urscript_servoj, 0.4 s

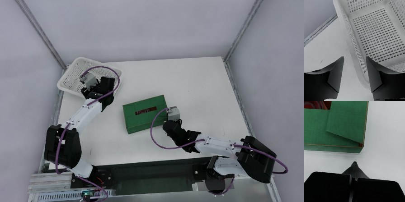R joints 54 75 30 2 35 27, 249 -106 63, 81 15 -57, 20 -98 2, 0. L joints -18 95 69 -24 -58 -42, 411 311 158, 58 70 -42, 74 -67 -8, 53. Camera -85 13 959, 48 -3 -88, -6 -100 0
servoj([0.9478, 1.3112, 0.5305, 0.0292, 0.6098, 0.4668]) # right
rq_move(255) # right
servoj([-0.3198, 1.6596, 1.1969, -0.4128, -1.0050, -0.7269]) # left
rq_move(107) # left

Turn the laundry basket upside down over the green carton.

servoj([0.9498, 1.3115, 0.5312, 0.0346, 0.5940, 0.4693]) # right
servoj([-0.2783, 1.8331, 1.4433, -0.7362, -1.1989, -1.1137]) # left
rq_move(106) # left
